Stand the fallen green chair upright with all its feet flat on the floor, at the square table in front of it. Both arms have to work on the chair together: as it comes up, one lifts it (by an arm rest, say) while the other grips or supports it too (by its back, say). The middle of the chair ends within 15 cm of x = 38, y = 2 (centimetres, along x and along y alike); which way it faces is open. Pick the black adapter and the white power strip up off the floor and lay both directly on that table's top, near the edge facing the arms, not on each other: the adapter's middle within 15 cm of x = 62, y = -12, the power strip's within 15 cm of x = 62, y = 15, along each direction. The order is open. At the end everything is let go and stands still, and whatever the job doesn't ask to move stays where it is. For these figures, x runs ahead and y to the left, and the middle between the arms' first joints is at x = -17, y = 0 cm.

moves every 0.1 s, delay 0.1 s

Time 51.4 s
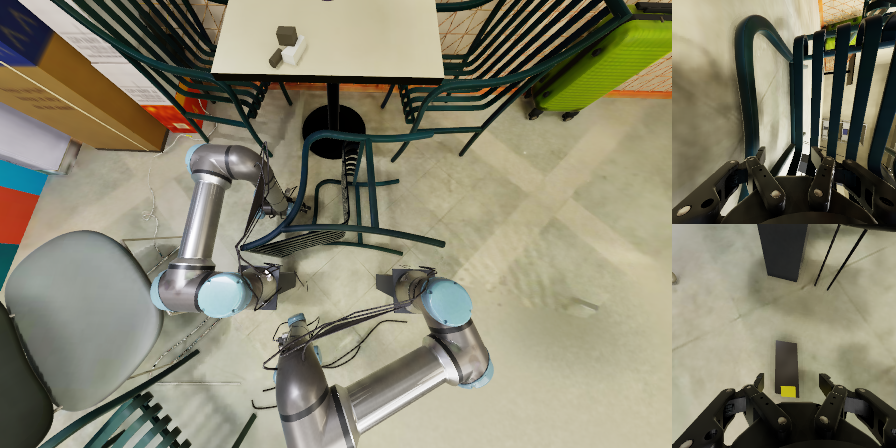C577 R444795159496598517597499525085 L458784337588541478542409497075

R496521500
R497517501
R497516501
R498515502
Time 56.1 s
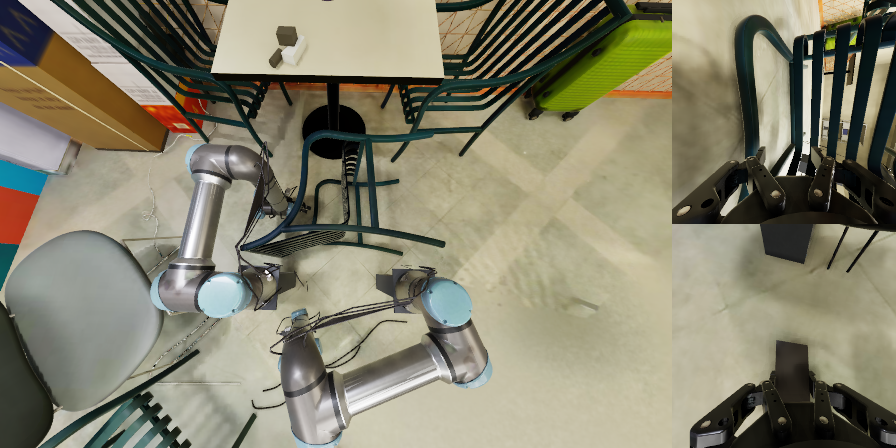C577 R443811161496598517596500527052 L458784337588542478542409497075

R498498499
R498493498
R499488498
R499483498
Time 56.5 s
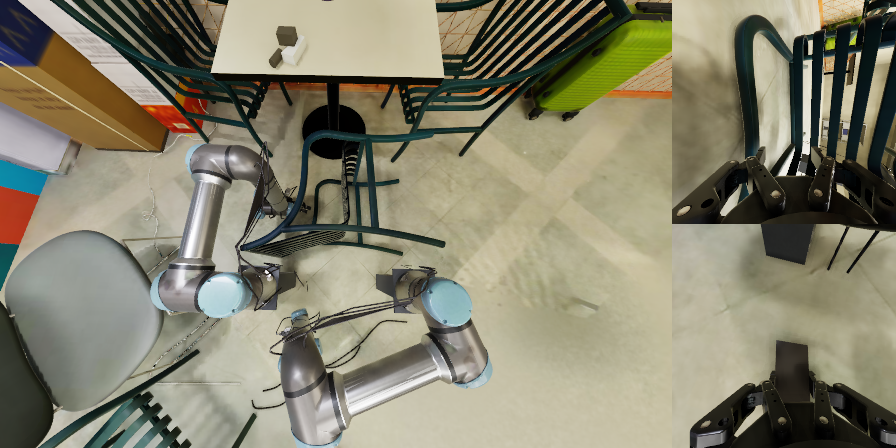C577 R442810161495598517596500527052 L458784337588542478542409497075

R500480498
R501478498
R501477498
R501477498
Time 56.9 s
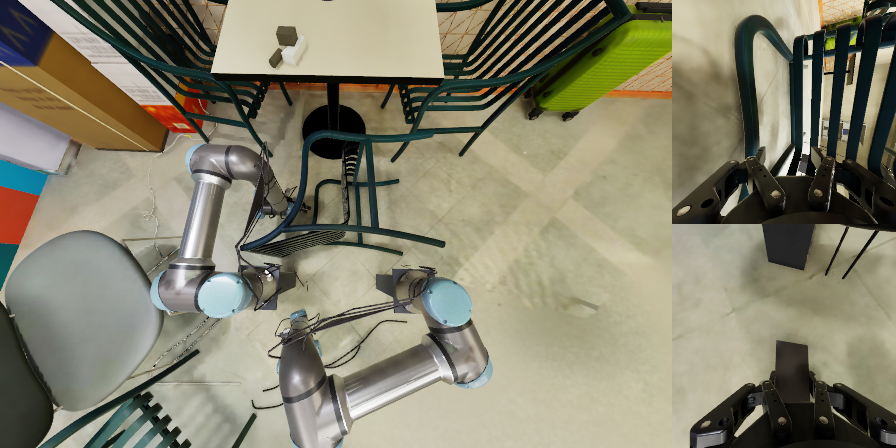C577 R442805160495598517596500527052 L458784337588542478542409497075

R501477499
R501483499
R501489500
R501494500
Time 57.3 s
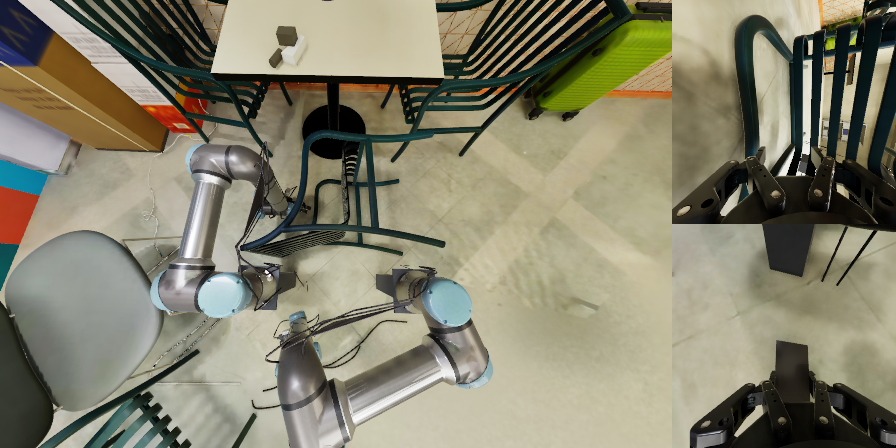C577 R442800160495598517596500527052 L458784337588542478542409497075

R501497500
hold
hold
hold
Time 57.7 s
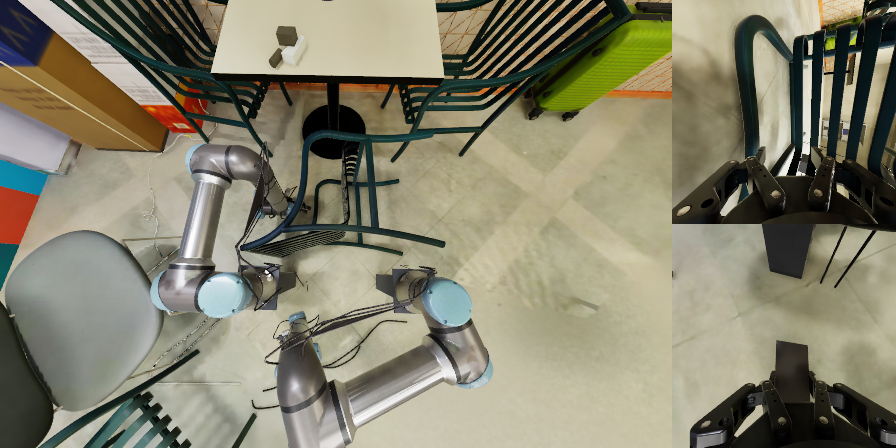C577 R443799160495598517596500527052 L458784337588542478542409497075

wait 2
R499499500
R497494500500500498490
R494485500501499497490
R490473500502498495490
R487460500503496494490
R485446502505495492490
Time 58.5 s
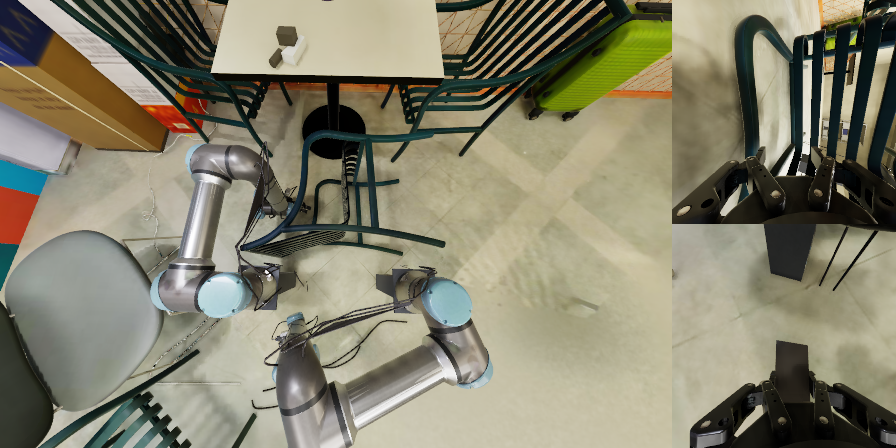C577 R441796160498598518596497528052 L458784337588542478542409497075

R484433503506493490490
R484420505507492488490
R487408507507491487490
R490396509507491485490
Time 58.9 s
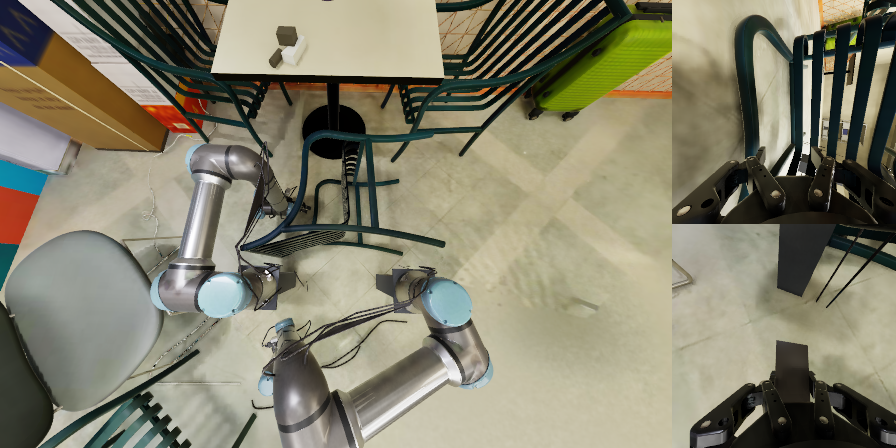C577 R438779160505597523594487533052 L458784337588542478542409497075

R495385511507490484490
R501376514508489483490
R508368517508489482490
R509397514506491486490
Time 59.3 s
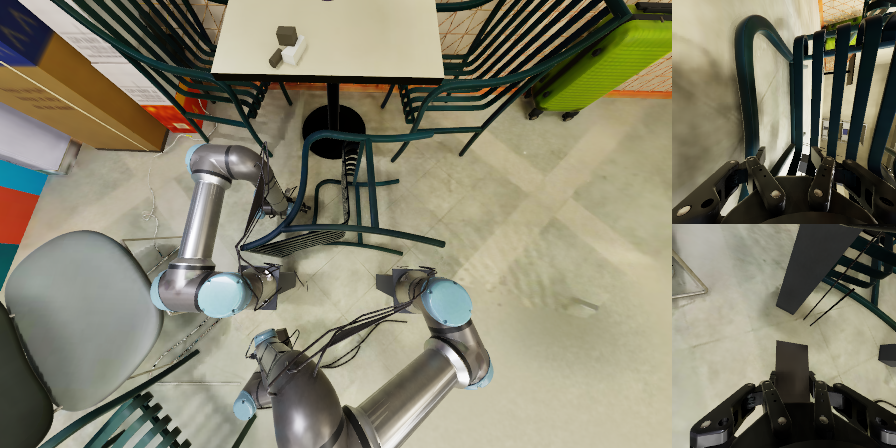C577 R437752163516594530588472539052 L458784337588542478542409497075

R514392516506491486490
R520386518506491485490
R528374522506490483490
R524398519504492487490
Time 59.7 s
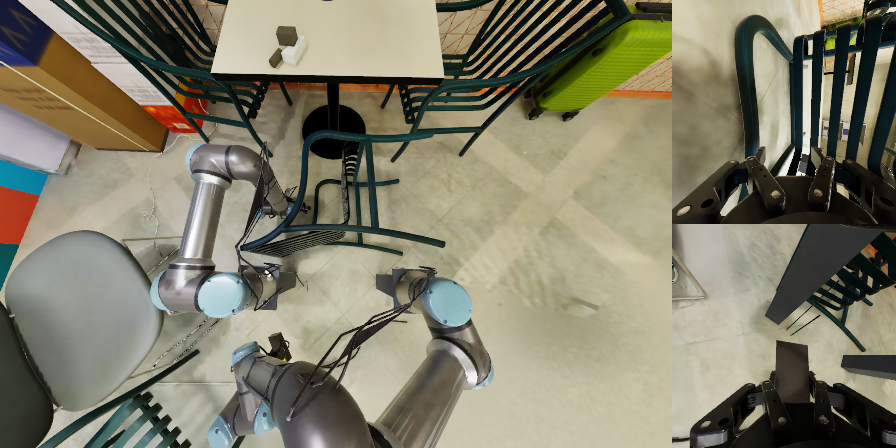C577 R441725166525589537580459544052 L458784337588542478542409497075

R530393521504492486490
R536389523504492485490
R544381527505491484490
R536406522504493487490
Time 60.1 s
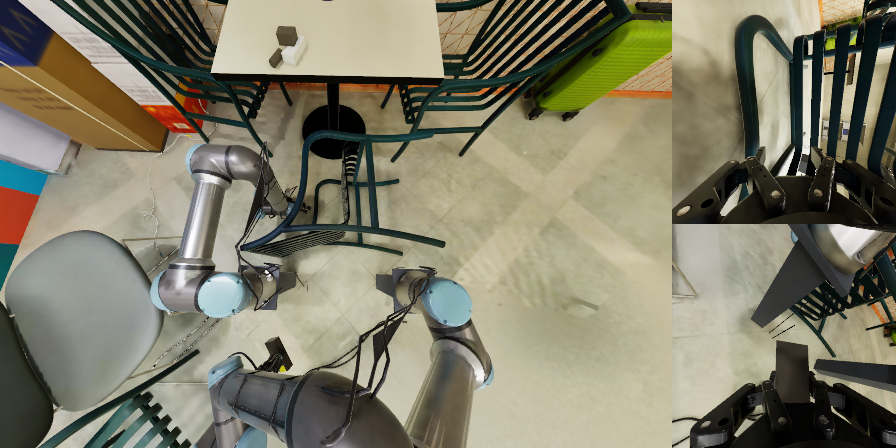C577 R448698171533584542571448548052 L458784337588542478542409497075

R540404523503493487490
R543406524503493487490
R547403525503492486490
R549404526503492486490
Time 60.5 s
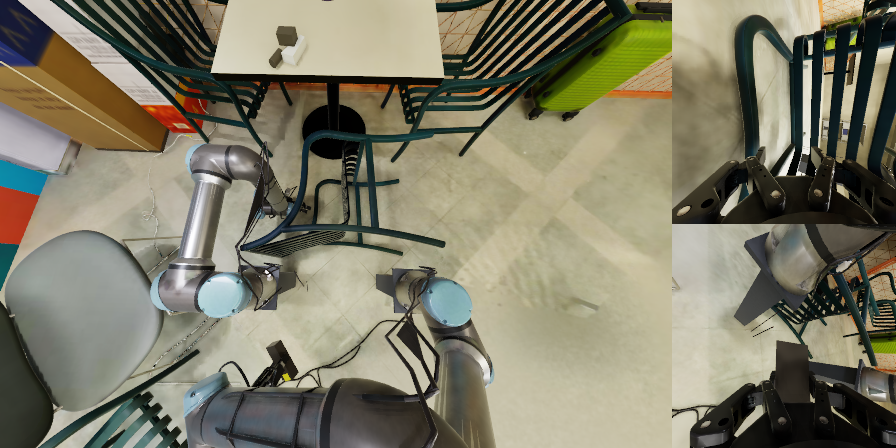C577 R458675177540579547562439550052 L458784337588541478542409497075

R548411525503493487490
R543423522502494489490
R536438518501496491490
R526455514501497494490
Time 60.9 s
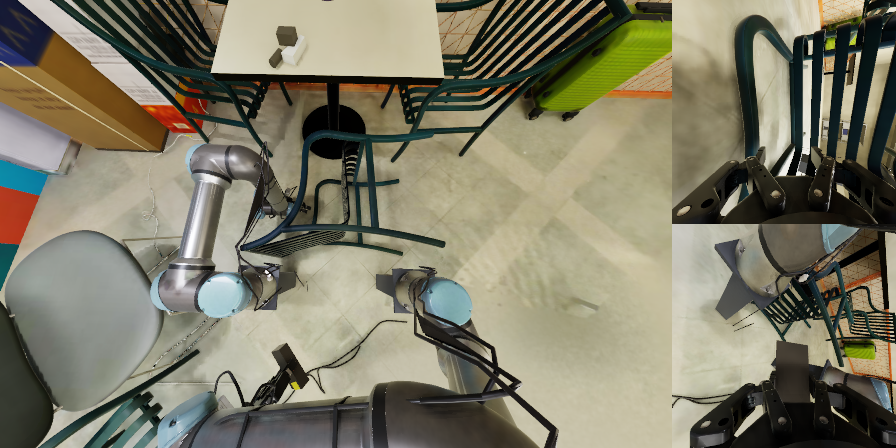C577 R470654182545573551552432552052 L458784337588541478542409497075

R516471509500498496490
R509483506
R504491503
R502496502
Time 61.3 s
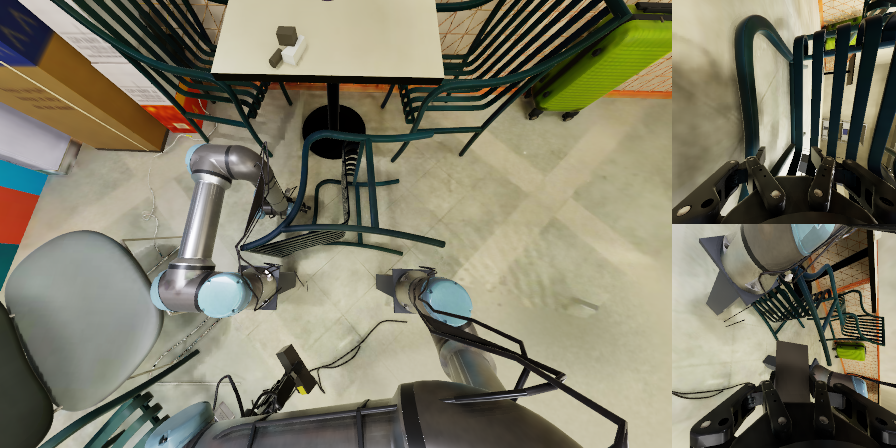C577 R474647184547572552549430553052 L458784337588541478542409497075

R500498501
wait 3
R498499504
R495496514498502499490
R490491529494504498490
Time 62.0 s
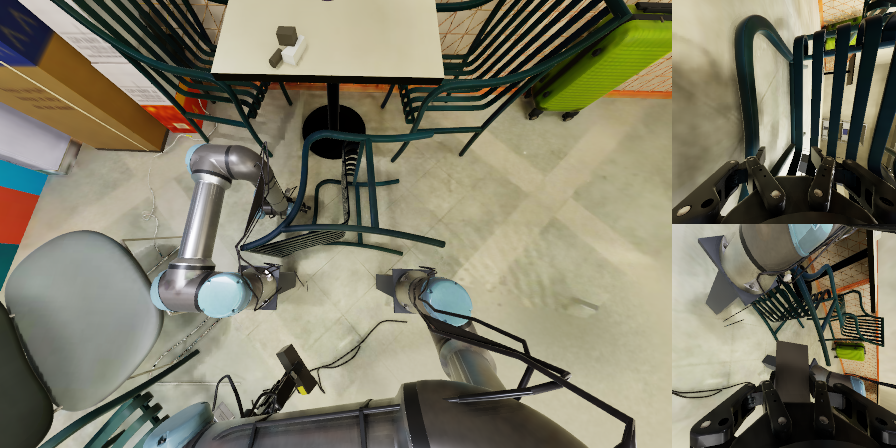C577 R473647185547572552548430553052 L458784337588541478542409497075

R485485549490507497490
R482479568485510496490
R481473587480512497490
R484468605477513498490
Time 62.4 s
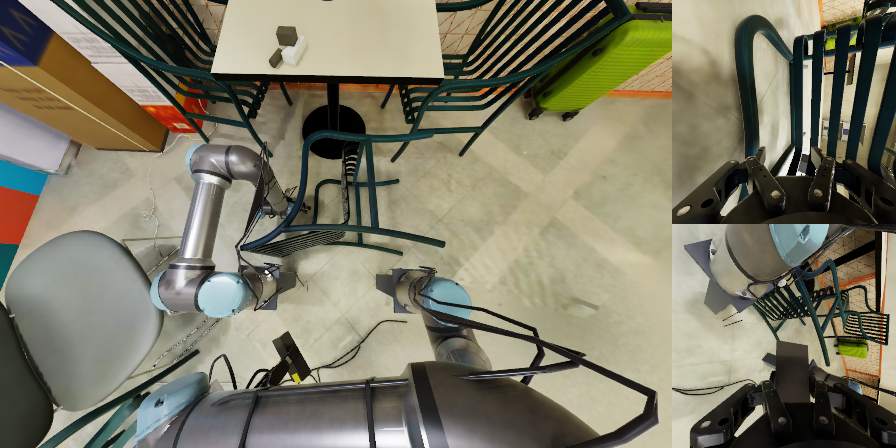C577 R469643198552575542550434556052 L458784337588541478542409497075

R489464619474514500490
R495472594479511501490
R502470601479511503490
R511468606478511506490
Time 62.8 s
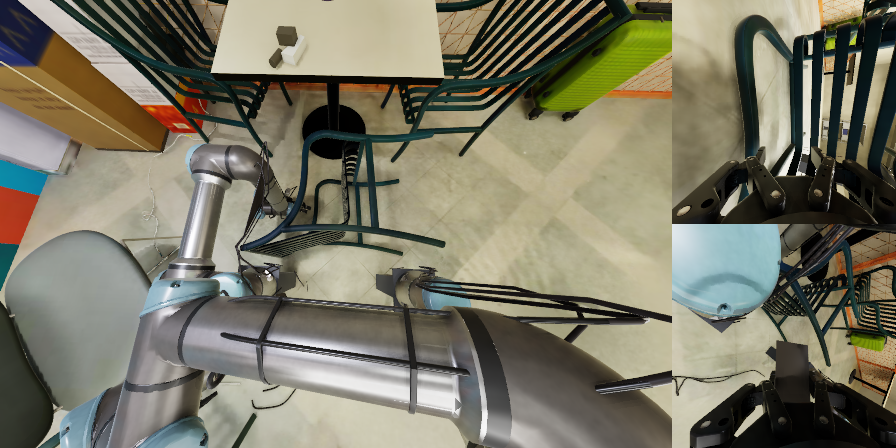C577 R466635224555581521556445562052 L458784337588541478542409497075

R520464618477512509490
R519471594481510508490
R527469596482509510490
R534469595483509512490
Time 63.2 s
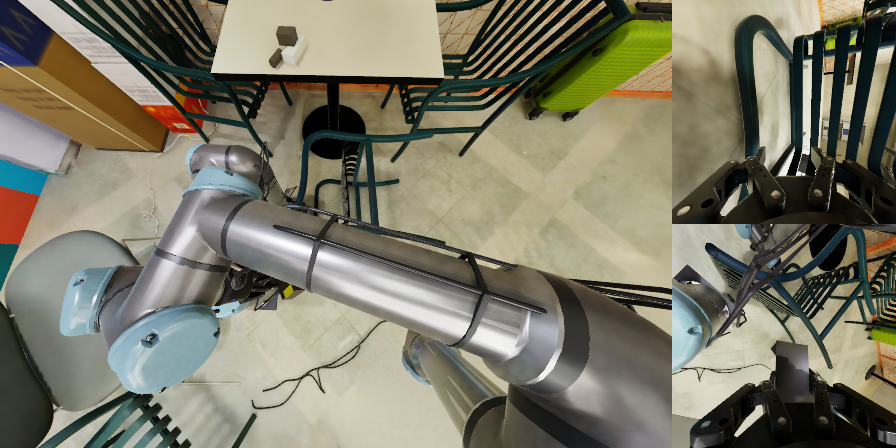C577 R470626249551586502565460565052 L458784337588541478542409497075

R543467598484509514490
R549466596485509515490
R551468588487508515490
R549472575490507514490
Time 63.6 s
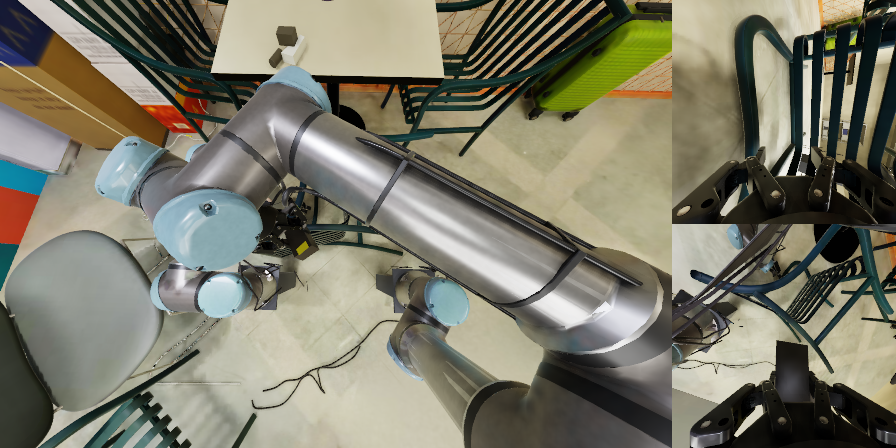C577 R480618273540590487573477564052 L458784337588541478542409497075

R543477559493505512490
R532483542495504510490
R521489526497502507490
R512494514498501504490
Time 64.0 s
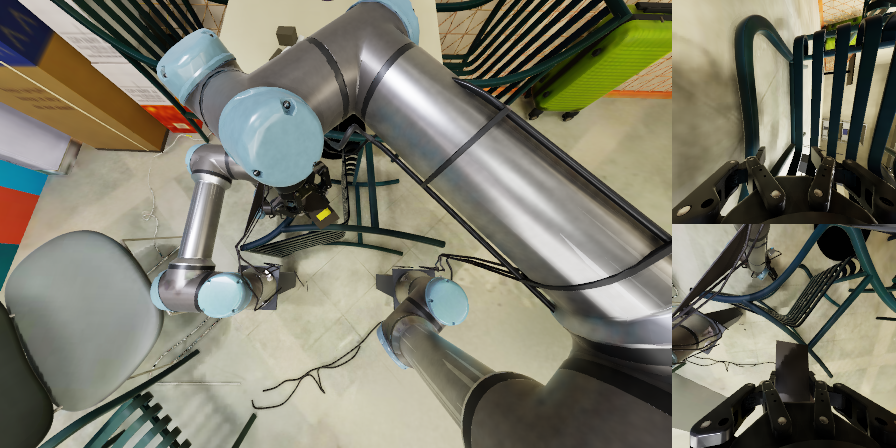C577 R490613287531593480577488562052 L458784337588541478542409497075

R506498507
R502500503
hold
hold
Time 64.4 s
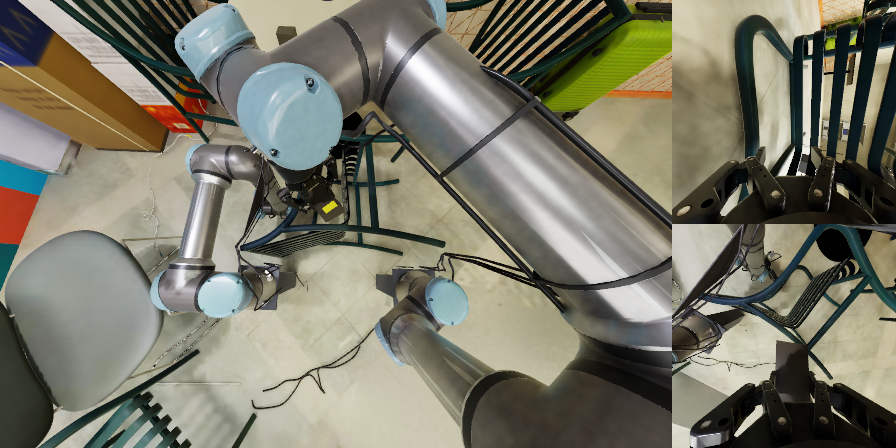C577 R491612289529593479578489562052 L458784337588541478542409497075

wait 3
R497500508501502501490
R492497535503505503490
R486494576506511506490
R484490626510517509490
R487491612509515508490
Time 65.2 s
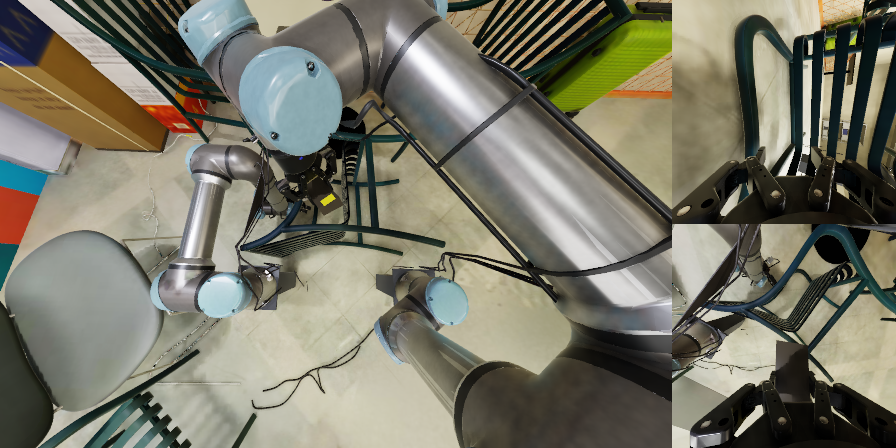C577 R489611299525595480581491557052 L458784337588541478542409497075

R495490649512519510490
R500493615510515507490
R514493654513520509490
R515496620510515507490
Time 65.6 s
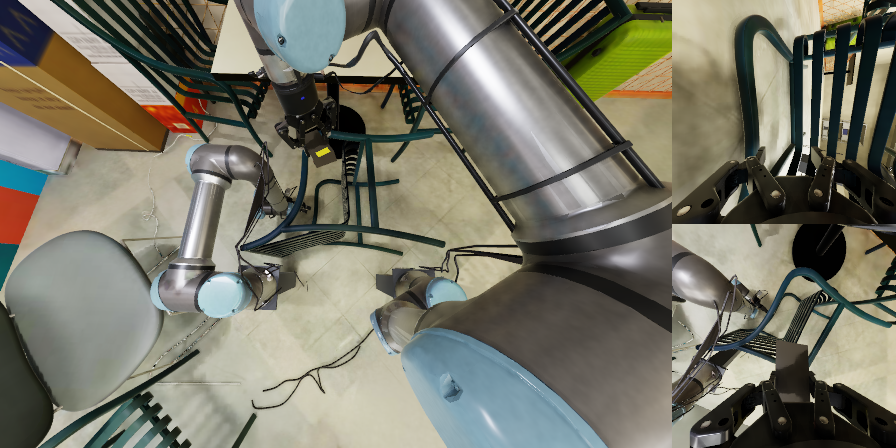C577 R487609331515598486589492544052 L458784337588541478542409497075

R534497659514520509490
R530498623511515507490
R554500658515520508490
R546501621511515506490
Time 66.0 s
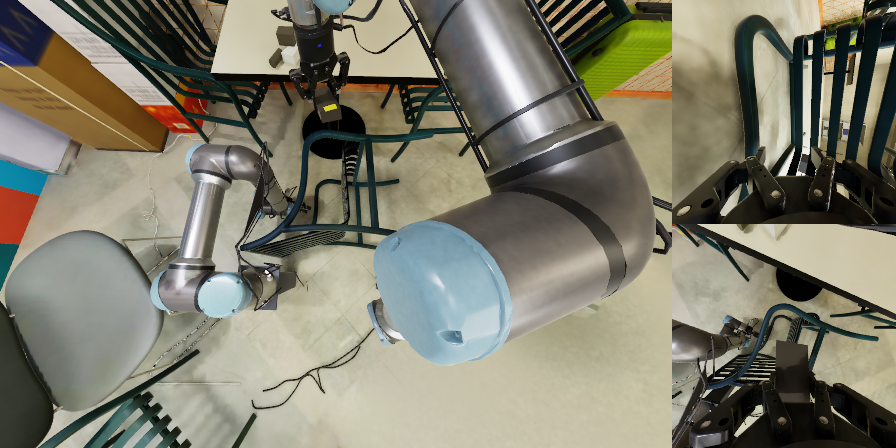C577 R494609365507600494595495530052 L458784337588541478542409497075

R571503647515519506490
R558503611511515504490
R580505628514517505490
R563504596510513503490
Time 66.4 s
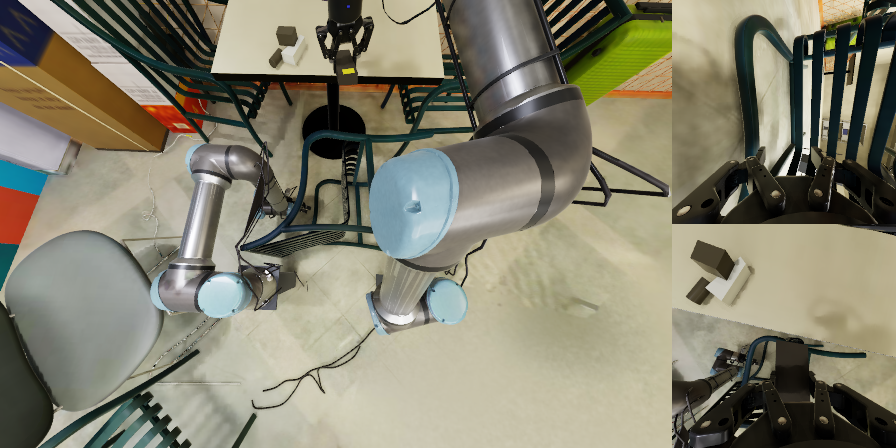C577 R508609396502600504599497516052 L458784337588541478542409497075

R579506604512515503490
R583507598512514503490
R567506575509511502490
R556505559508509502490
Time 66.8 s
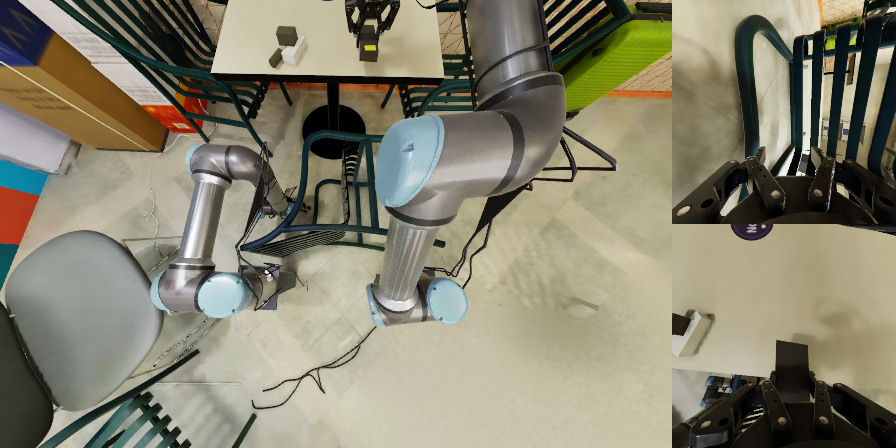C577 R527611420501599513600499503052 L458784337588541478542409497075

R536503536505506501490
R522502522503504501490
R512501512
R506500506
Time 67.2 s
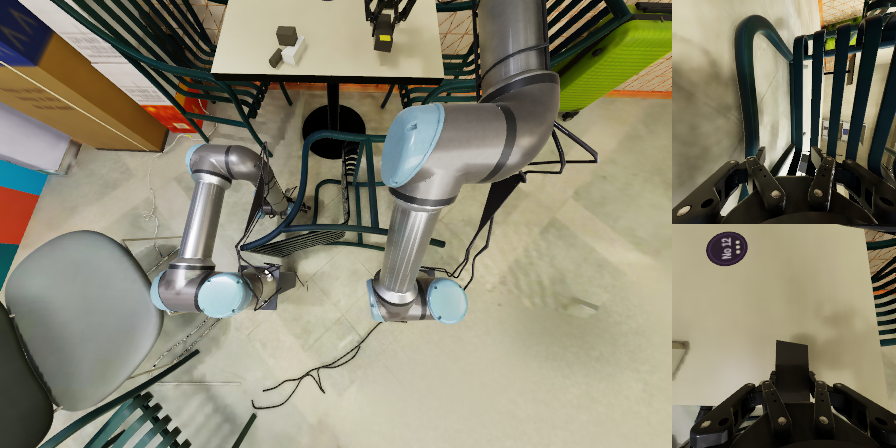C577 R535612429500599517600500499052 L458784337588541478542409497075

R503500503
R501500502
hold
hold
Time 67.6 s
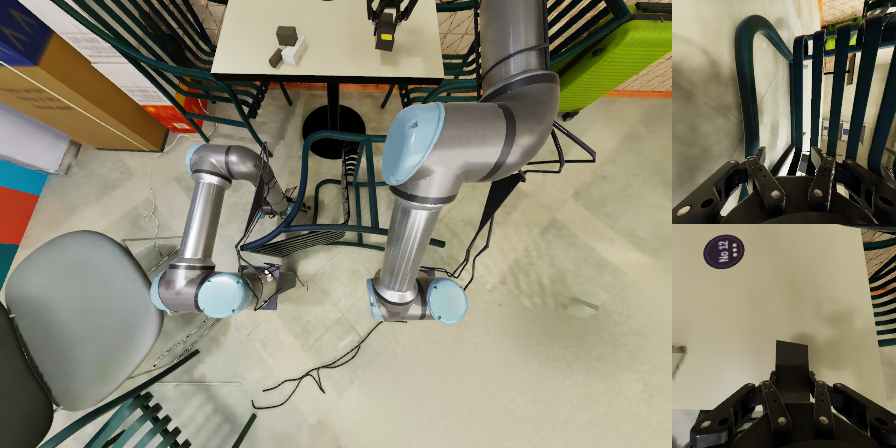C577 R536612429500599517600500498052 L458784337588541478542409497075

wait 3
R500505500
R500509500
R500513500
R500515499
R500514499
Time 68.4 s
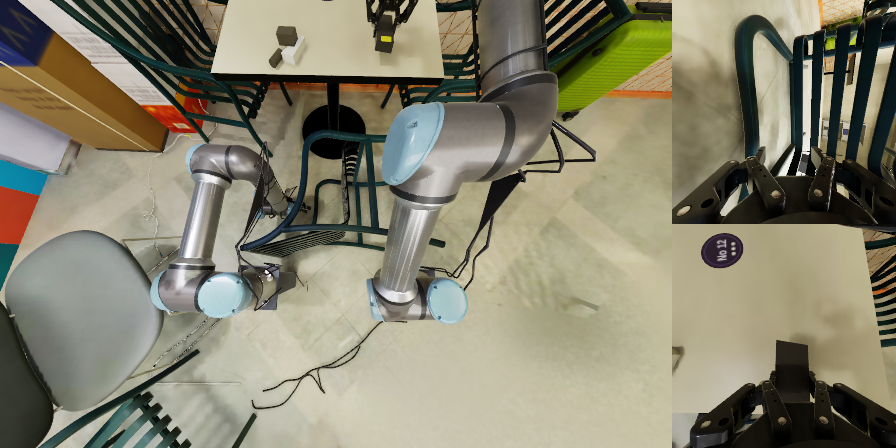C577 R536615430500599517600500498052 L458784337588541478542409497075

R500512498
R500511498
R500510499
R500509499
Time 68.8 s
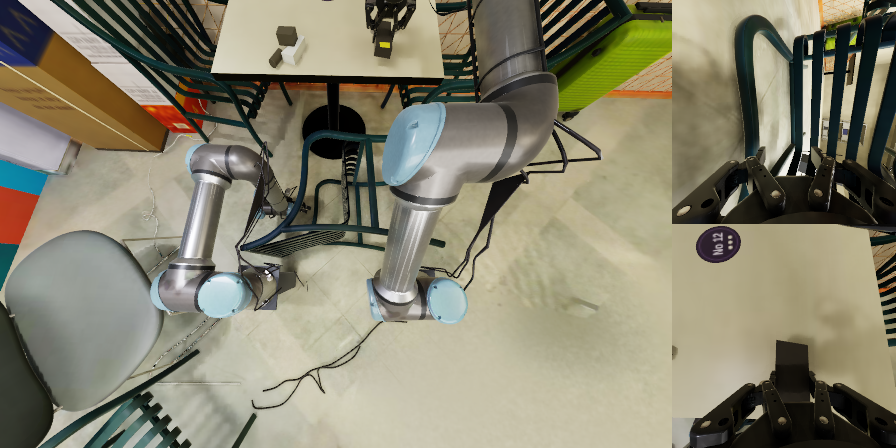C577 R536618430500599517600500498052 L458784337588541478542409497075

R500507499
R500505499
R500504499
R500504499
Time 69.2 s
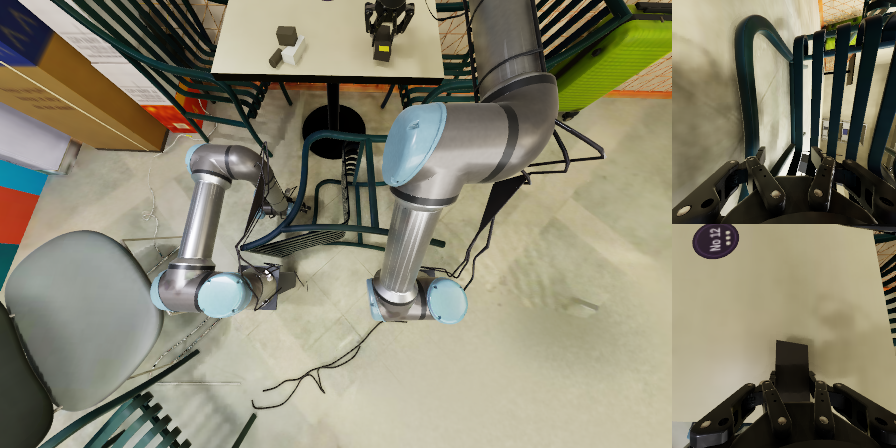C577 R536620430500599517600500498052 L458784337588541478542409497075

R500504499
R500504499
R500503499
R500503498
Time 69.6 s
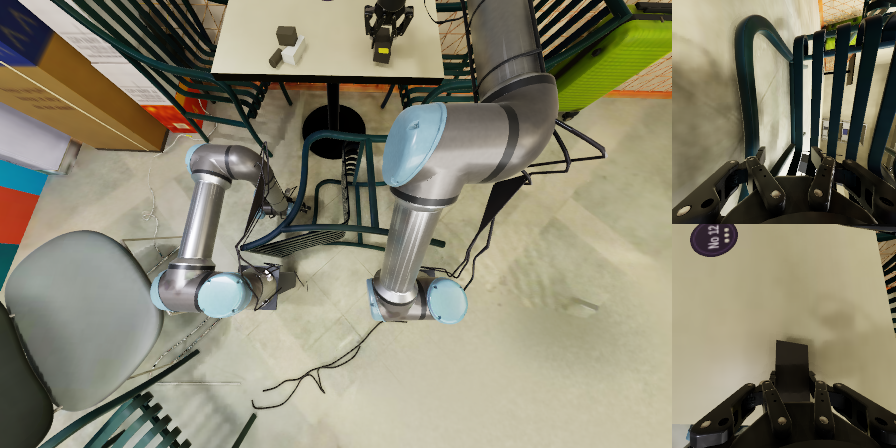C577 R536622430500599517600500498052 L458784337588541478542409497075

R500502498
R500502498
R500502499
hold
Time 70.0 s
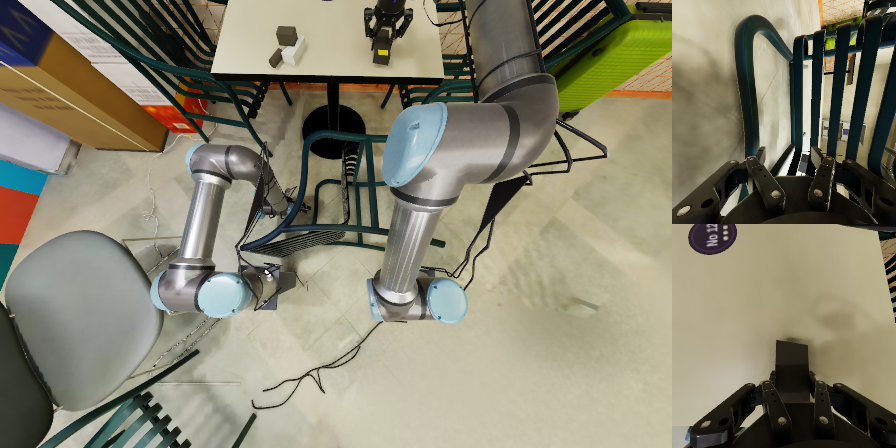C577 R536623430500599517600500498052 L458784337588541478542409497075

R500501499
R500501499
R500502499
R500502499
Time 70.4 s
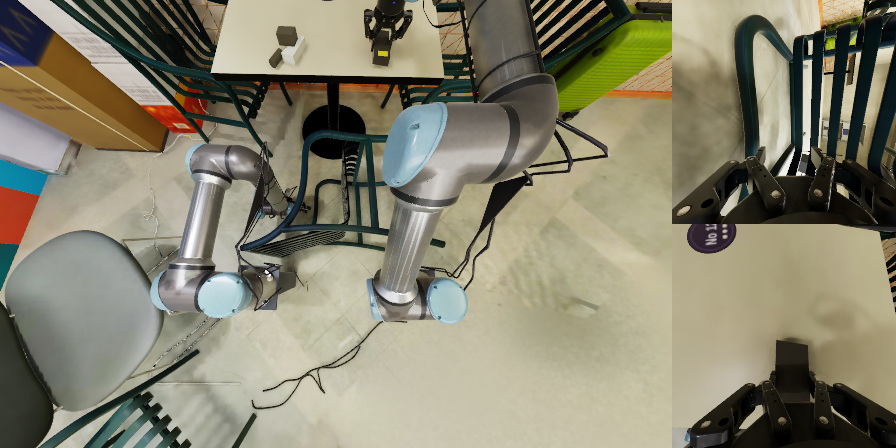C577 R536624430500599517600500498052 L458784337588541478542409497075

R500502499
R500502499
hold
hold
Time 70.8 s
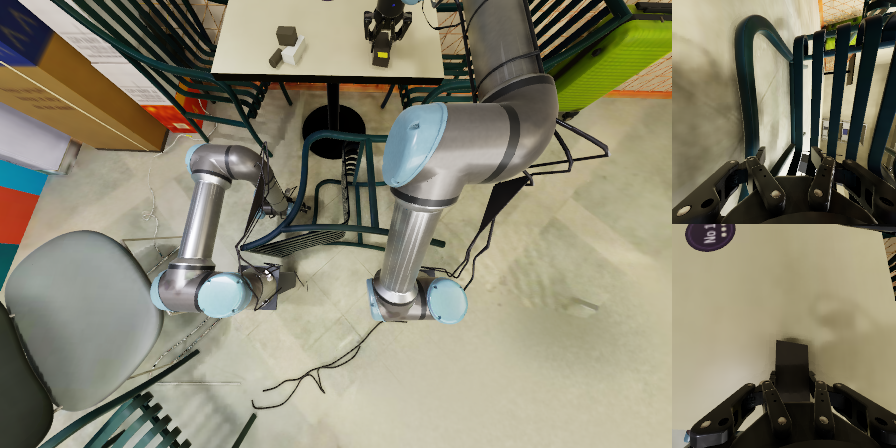C577 R536625430500599517600500498052 L458784337588541478542409497075

hold
R500498499
R500498499
R500498499
hold
R500499499500499500531
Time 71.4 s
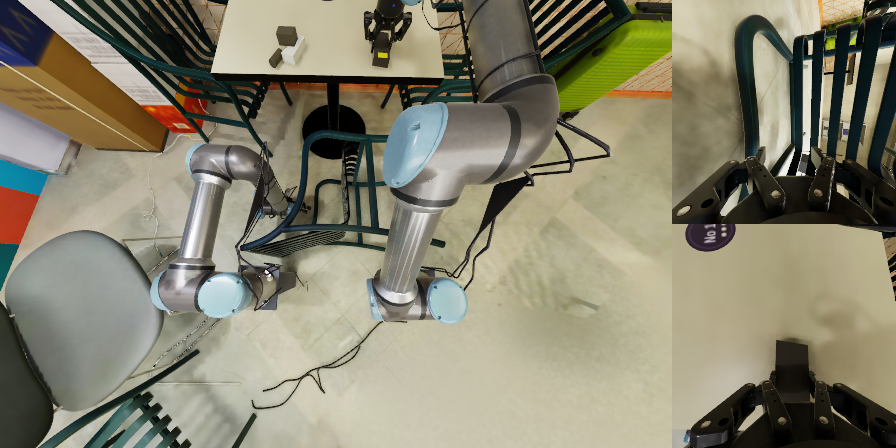C577 R536624430500599517600500498052 L458784337588541478542409497075

R500500500500500500531
R500500500500500500531
R500501500500500500531
R500501500500500500529
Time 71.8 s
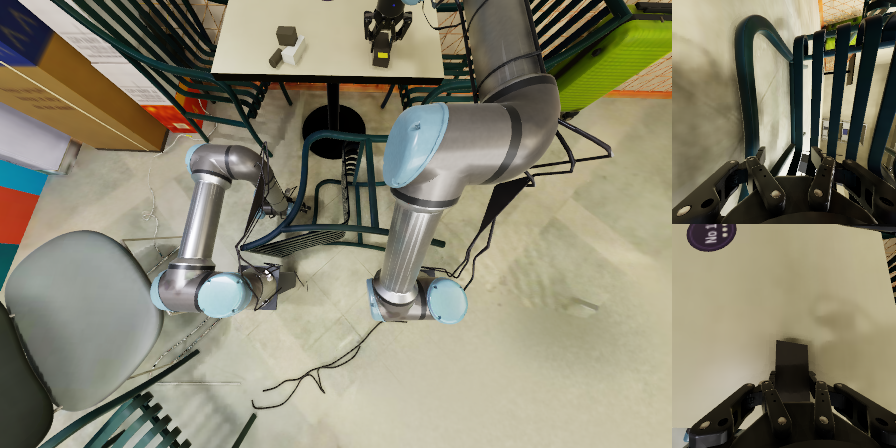C577 R536624429500599517600500498070 L458784337588541478542409497075

R500501500500500500513
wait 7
R500494500
R500488500
R500487500
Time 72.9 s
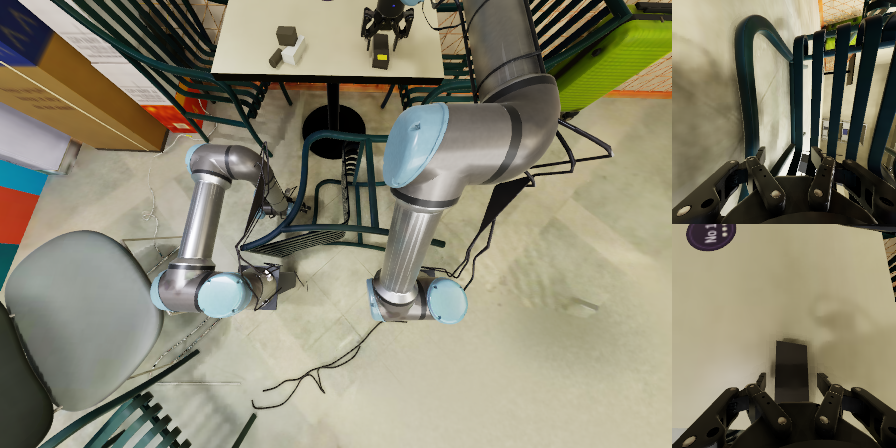C577 R536624429500599517600500498083 L458784337588541478542409497075

R500484499
R500482499
R500480499
R500481499
